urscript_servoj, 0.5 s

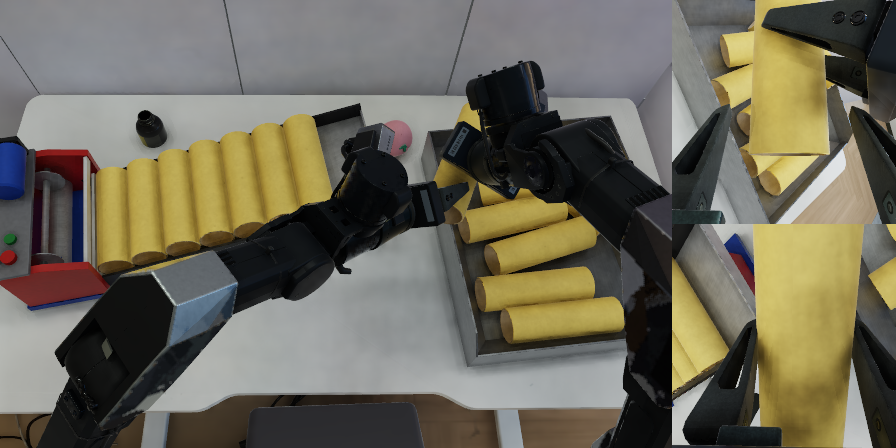R joints 20 114 -94 37 -3 48, 419 -189 231, 55 12 -82, -36 -85 -37, 54. L joints -52 129 -96 -8 0 -51, 365 -143 243, 56 -71 -43, -30 -65 69, 77. Camera -7 3 863, 47 -2 -88, -2 -100 1
servoj([0.3555, 1.9897, -1.6412, 0.6462, -0.0573, 0.8372]) # right
rq_move(114) # right
servoj([-0.9093, 2.2484, -1.6789, -0.1406, 0.0069, -0.8965]) # left
rq_move(53) # left

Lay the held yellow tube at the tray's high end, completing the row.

rq_move(146) # right
servoj([-0.9295, 2.3284, -1.7586, -0.1361, 0.0235, -0.8938]) # left
rq_move(144) # left
